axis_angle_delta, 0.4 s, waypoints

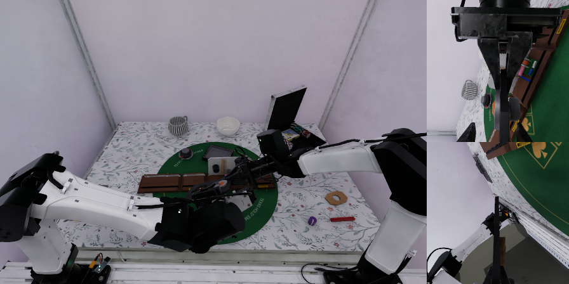R 241 -27 149, -17 92 -34, -41 -38 -83, 6. L 184 -5 174, 92 -23 -33, -39 -40 -83, 37. Camera -167 -1 655, 76 2 -65, 2 -100 0

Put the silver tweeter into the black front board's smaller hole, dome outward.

right position: 0.3 -0.1 -0.2; rotation: -0.17 0.16 -0.97 0.7; gripper: 0.0
left position: 0.6 -0.4 -0.8; rotation: 0.87 0.09 -0.49 0.8; gripper: 3.6
